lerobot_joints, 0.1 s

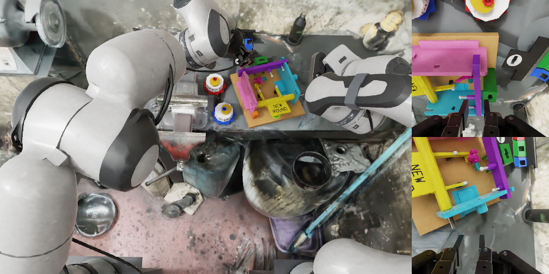R joints -50 21 44 -139 9 184 -110, 611 -351 130, 52 14 -85, 86 -8 51, 24. L joints -29 43 1 -84 -45 144 -103, 686 -137 149, 16 -54 -83, 96 28 0, 24. Camera 72 -2 922, 39 0 -92, 2 -100 1
{"right_j1.pos": -50.0, "right_j2.pos": 21.2, "right_j3.pos": 43.8, "right_j4.pos": -139.3, "right_j5.pos": 8.8, "right_j6.pos": 184.1, "right_j7.pos": -109.7, "right_grip.pos": 27, "left_j1.pos": -28.8, "left_j2.pos": 43.1, "left_j3.pos": 0.7, "left_j4.pos": -83.8, "left_j5.pos": -44.7, "left_j6.pos": 143.9, "left_j7.pos": -102.8, "left_grip.pos": 27}

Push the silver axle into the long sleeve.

{"right_j1.pos": -42.8, "right_j2.pos": 25.5, "right_j3.pos": 36.2, "right_j4.pos": -132.6, "right_j5.pos": 6.9, "right_j6.pos": 180.5, "right_j7.pos": -96.9, "right_grip.pos": 28, "left_j1.pos": -28.8, "left_j2.pos": 43.1, "left_j3.pos": 0.7, "left_j4.pos": -83.8, "left_j5.pos": -44.7, "left_j6.pos": 143.9, "left_j7.pos": -102.8, "left_grip.pos": 27}
